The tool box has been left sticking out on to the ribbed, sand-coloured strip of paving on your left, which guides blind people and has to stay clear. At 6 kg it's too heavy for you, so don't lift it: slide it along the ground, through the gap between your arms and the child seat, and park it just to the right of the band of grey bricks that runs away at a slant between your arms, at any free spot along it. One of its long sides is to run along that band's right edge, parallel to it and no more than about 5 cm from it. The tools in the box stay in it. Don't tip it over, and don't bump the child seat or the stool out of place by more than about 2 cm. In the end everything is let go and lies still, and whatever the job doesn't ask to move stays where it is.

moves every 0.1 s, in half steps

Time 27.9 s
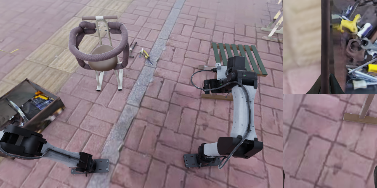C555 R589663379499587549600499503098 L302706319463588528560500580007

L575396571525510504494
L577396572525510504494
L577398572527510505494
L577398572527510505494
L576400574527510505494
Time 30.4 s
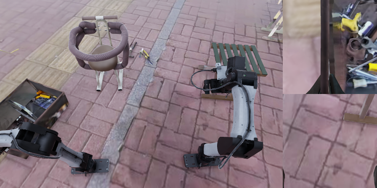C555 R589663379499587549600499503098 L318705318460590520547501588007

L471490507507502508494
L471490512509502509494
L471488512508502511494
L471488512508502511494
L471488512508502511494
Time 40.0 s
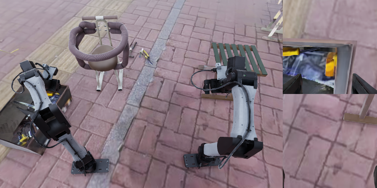C555 R589663379499587549600499503098 L371684403497585553598512486057

L551534532500534509500
L533534511497522505500
L522528500494514503500
L514518494495510502500
L513516493493508501500
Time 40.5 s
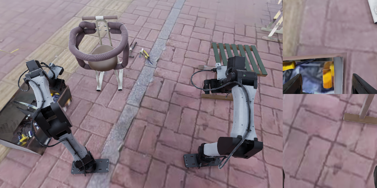C555 R589663379499587549600499503098 L374686407499583555596515478057

L514518491493508501500
L515518492493506501500
L515516490493506501500
L515516490493506501500
L515516488491506500500
L515516488491506500500
L515516488491506500500
L515516488491506500500
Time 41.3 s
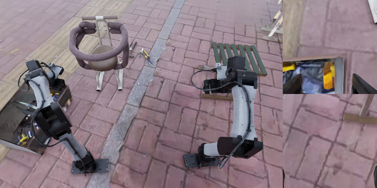C555 R589663379499587549600499503098 L374686407499583555596516477057

L515516488491506500500
L523550487491508500500
L527582487489508499500
L519590490491506500492
L504564500502504505492
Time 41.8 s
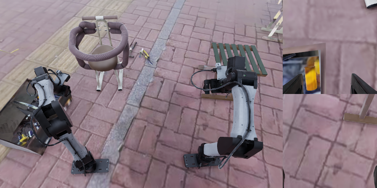C555 R589663379499587549600499503098 L379701404506588547595509472053

L490530511511500510485
L489518512511500510485
L490498511509500509485
L490486511509500509485
L493486505505500507485
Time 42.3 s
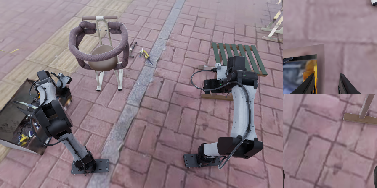C555 R589663379499587549600499503098 L379706405504587549595512471025

L495488502504498505485
L496490500504498505486
L496490498504498505489
L501490498504500502492
L505490496502500501493
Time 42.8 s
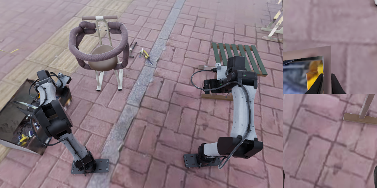C555 R589663379499587549600499503098 L378706406502587550595514472008

L505490496502500501495
L504490497502500501495
L543474500506510492492
L583456505510520485492
L614440506514528478492
L647426508515538472492
L659418507519540469492
L671412506520544463492
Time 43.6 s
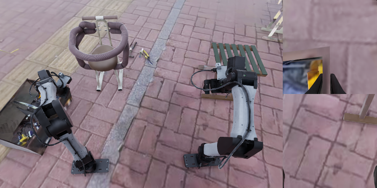C555 R589663379499587549600499503098 L378706406500587549595516472008

L674410504521546461492
L680410502521546459492
L683410500520548458492
L690410496521550457492
L693410493522550455492
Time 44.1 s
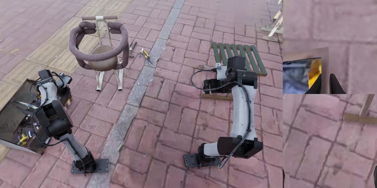C555 R589663379499587549600499503098 L378706405499587549594517472008

L699408492520552454492
L702408489521554452492
L705408488519556451493
L707408485519556451493
L707410485520556449493
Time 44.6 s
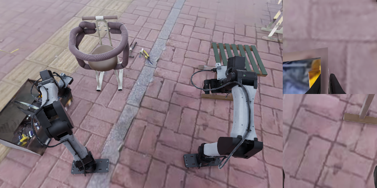C555 R589663379499587549600499503098 L379706404498587549594519470008

L708410483518556449493
L709412481518556449493
L710412480518556449493
L711414478519558447493
L710414475517558446493
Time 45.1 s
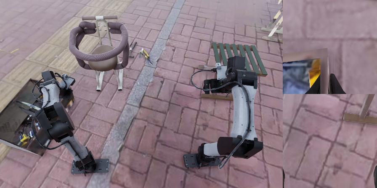C555 R589663379499587549600499503098 L382706403499588548593519467008

L709416477517558446493
L708416474517558446493
L709418472516558445493
L710418471516558443493
L711420469516558443493
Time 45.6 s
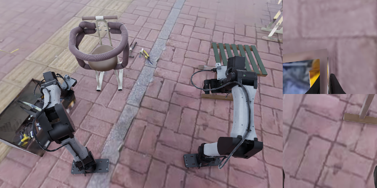C555 R589663379499587549600499503098 L385706401499588548591520465008

L710420466515558442493
L710422466515558442493
L708422465513558441493
L709424463514558439493
L709424463514558439493
